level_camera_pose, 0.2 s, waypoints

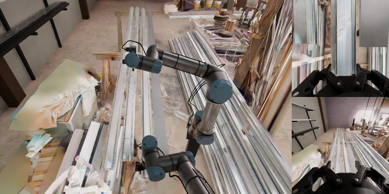R -68 585 1020, -1 53 85, 100 -1 2, 87. L 27 1001 460, 0 100 -1, 100 0 2, 86. Camera 1912, 1 66 75, 100 -1 0
R483646505499553585600499502087 L507750365500600499600500502086

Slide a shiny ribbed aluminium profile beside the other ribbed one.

L505750370500600500600500501070
